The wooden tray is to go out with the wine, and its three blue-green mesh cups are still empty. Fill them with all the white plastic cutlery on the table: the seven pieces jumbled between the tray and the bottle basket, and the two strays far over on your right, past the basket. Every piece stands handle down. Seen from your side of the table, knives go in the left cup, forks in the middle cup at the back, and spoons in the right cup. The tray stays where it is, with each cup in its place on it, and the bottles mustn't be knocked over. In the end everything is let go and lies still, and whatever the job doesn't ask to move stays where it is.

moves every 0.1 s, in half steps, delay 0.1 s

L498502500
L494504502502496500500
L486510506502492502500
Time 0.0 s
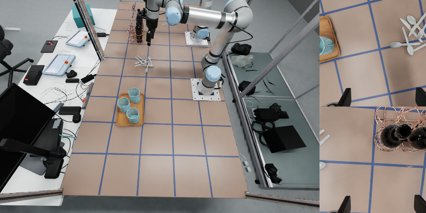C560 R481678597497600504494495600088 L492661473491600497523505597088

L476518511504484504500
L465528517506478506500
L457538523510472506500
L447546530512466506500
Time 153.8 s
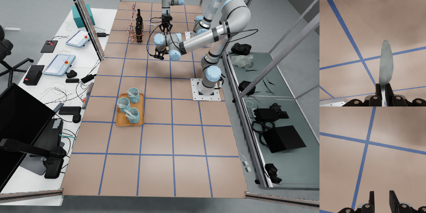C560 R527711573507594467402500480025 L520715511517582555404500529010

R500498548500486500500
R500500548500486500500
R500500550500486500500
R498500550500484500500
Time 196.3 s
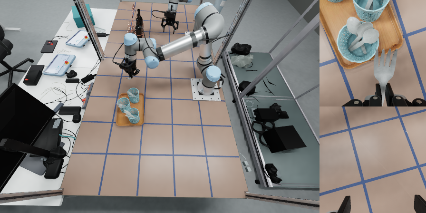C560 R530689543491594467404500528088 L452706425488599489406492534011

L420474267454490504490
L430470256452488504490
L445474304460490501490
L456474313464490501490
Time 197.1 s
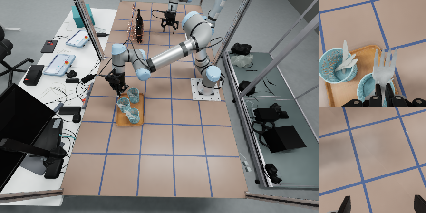C560 R530689543491594467404500528088 L440701382487591460404499528011

L497498480
L500500488
L500500492
L500500496
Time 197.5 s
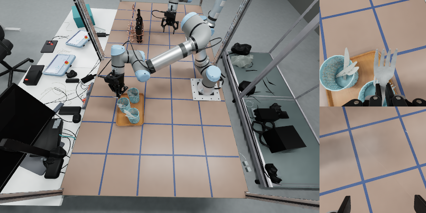C560 R530689543491594467404500528088 L439700380487590458404500528011

hold
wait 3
L498540504
L498624514
L505704526
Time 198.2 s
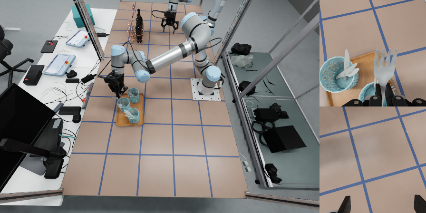C560 R530689543491594467404500528088 L439702379487590457404500528011

L511726532
L513680528
L513620522
L508568514
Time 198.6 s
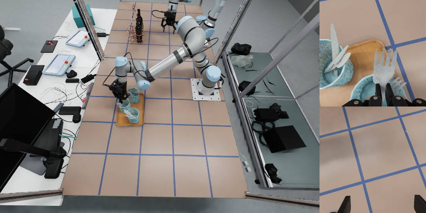C560 R530689543491594467404500528088 L440726382487590458404500528011

L506534508
L504518506
L502508504
hold
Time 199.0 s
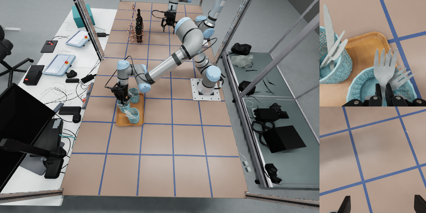C560 R530689543491594467404500528088 L440731383487590458404500528011

hold
L500494500
L500494498
L500494498
L498494498
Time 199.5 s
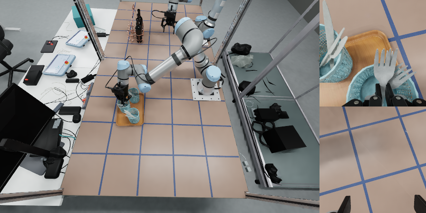C560 R530689543491594467404500528088 L441732384488590458404500528011

L498494498
L498494498
L498496498
hold
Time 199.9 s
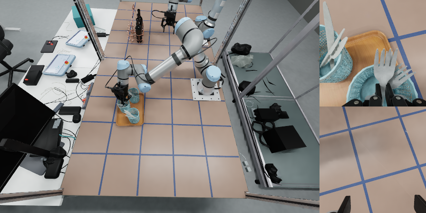C560 R530689543491594467404500528088 L440731384488590458404500528011

hold
hold
L500500500500500498516
L500500500500502498516
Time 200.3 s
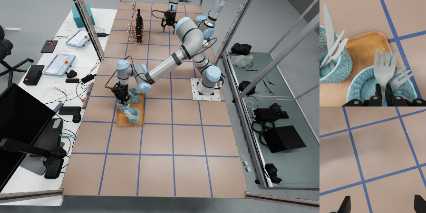C560 R530689543491594467404500528088 L440731383488590458404500528011

L500502500500500498516
L502502502500500500516
L507460522502500500509
L513418542
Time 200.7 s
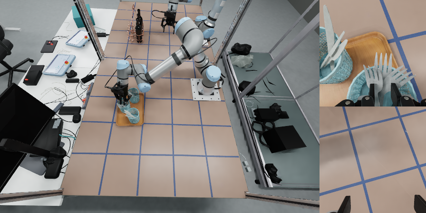C560 R530689543491594467404500528088 L440730383488590458404500528027

L516372553
L516338557
L511366544500500500540
L511356542500500500540
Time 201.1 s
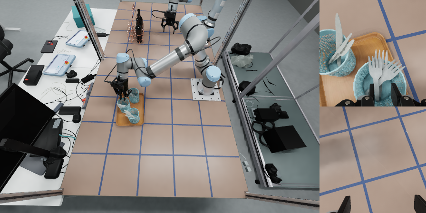C560 R530689543491594467404500528088 L442715389488590458404500528027

L511348542500500500540
L513330544500500500540
L511362536500500502540
L511354538500500502533
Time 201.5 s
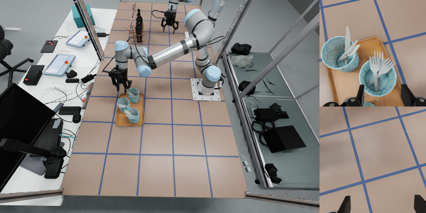C560 R530689543491594467404500528088 L443698394488590458404500528067

L509396528500500502521
L507426520500500500521
L504456512500500500510
L502476506
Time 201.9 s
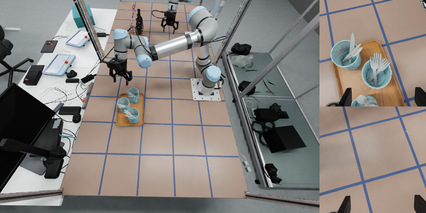C560 R530689543491594467404500528088 L444686397488590458404500528088

L500488504
L500492502
L500496502
hold
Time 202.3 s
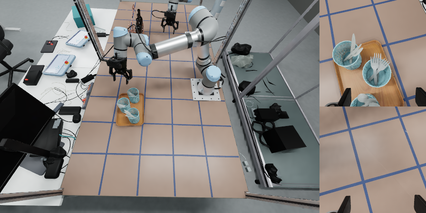C560 R530689543491594467404500528088 L444685397488590458404500528088

hold
hold
hold
hold
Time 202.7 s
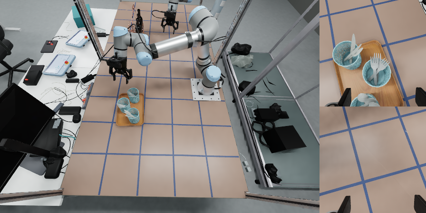C560 R530689543491594467404500528088 L444684397488590458404500528088

hold
hold
hold
hold
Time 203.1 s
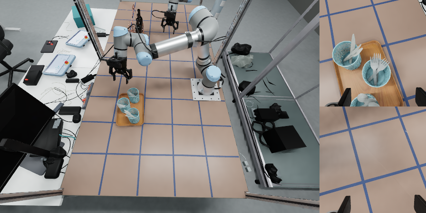C560 R530689543491594467404500528088 L444684397488590458404500528088

hold
hold
hold
hold
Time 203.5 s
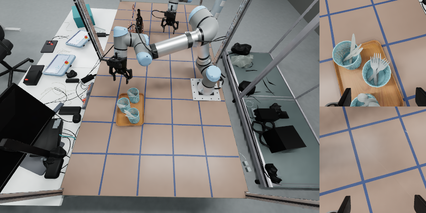C560 R530689543491594467404500528088 L444684397488590458404500528088

hold
hold
hold
hold
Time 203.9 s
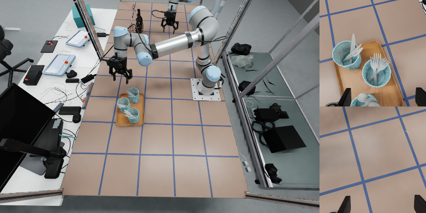C560 R530689543491594467404500528088 L444684397488590458404500528088

done
